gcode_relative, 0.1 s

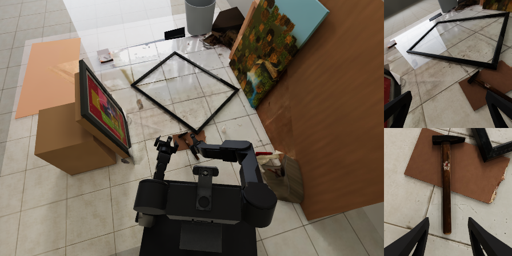R 470 53 127, 40 26 -88, 56 -83 1, 51. L 442 231 290, 93 0 -37, -13 -94 -31, 99. Camera -151 33 1485, 50 3 -87, 6 -100 -1

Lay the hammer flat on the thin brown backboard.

T1 G91 G1 X1.5 Y-0.7 Z0.8 A0.0 B0.0 C0.0 S51.8
